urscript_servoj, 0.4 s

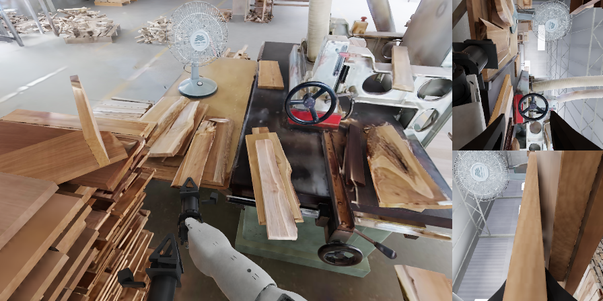R joints -21 8 26 51 -107 33 24, 762 13 34, 98 -17 4, 4 3 -100, 20. L joints -22 22 -20 -122 101 -10 -3, 468 98 159, 95 -30 -1, 1 -1 100, 41. Torso joints -164. Base. Head -16 42. Camera 172 40 725, 71 -21 -67, -28 -96 0
servoj([-0.3702, 0.1447, 0.4498, 0.8830, -1.8634, 0.5815, 0.4249]) # right
rq_move(197) # right
servoj([-0.3921, 0.3873, -0.3409, -2.1265, 1.7611, -0.1720, -0.0505]) # left
rq_move(139) # left
set_torso([-0.164])
set_base([0.000, 0.000, 0.0000])
set_head([-0.2815, 0.7408])

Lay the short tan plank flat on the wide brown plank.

servoj([-0.4011, 0.1474, 0.4414, 0.8118, -1.8772, 0.5681, 0.4721]) # right
rq_move(255) # right
set_base([0.000, 0.000, 0.0003])
set_head([-0.2815, 0.7420])
